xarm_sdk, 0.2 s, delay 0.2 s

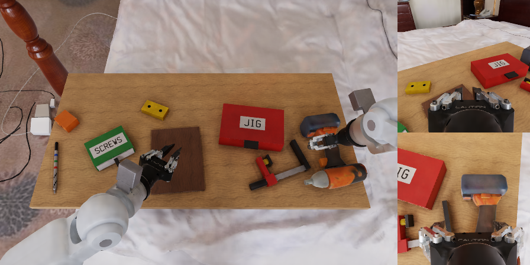R 571 -347 214, 31 8 -95, 23 -97 -1, 98. L 506 79 274, 79 -37 -48, -43 -90 -1, 22. Camera 147 -7 987, 50 3 -87, 6 -100 -1
right.set_servo_cartesian([571.3, -346.8, 213.6, -179.4, -18.7, 12.9])
right.set_gripper_position(825)
left.set_servo_cartesian([505.8, 79.4, 274.1, -178.8, -61.3, -26.5])
left.set_gripper_position(182)

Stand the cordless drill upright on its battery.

right.set_servo_cartesian([544.7, -380.5, 185.9, -180.1, -18.3, 11.2])
right.set_gripper_position(827)
left.set_servo_cartesian([526.9, 34.2, 267.4, -178.0, -56.5, -32.1])
left.set_gripper_position(172)
